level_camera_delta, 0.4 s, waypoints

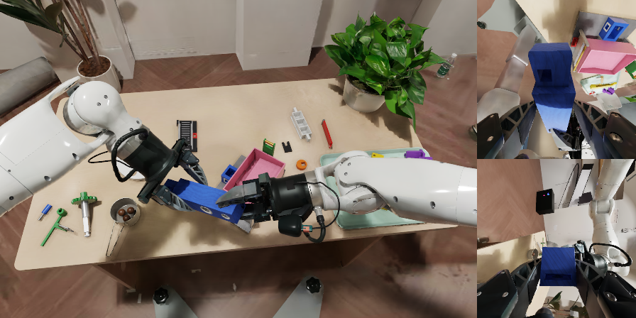R -23 558 248, -96 25 -10, -25 -96 9, 40. L -83 570 272, 65 70 -30, 43 -2 90, 53. Camera 816, 0 85 53, 100 0 0

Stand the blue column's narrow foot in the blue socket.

R506497502495506499460 L478470505500499500501
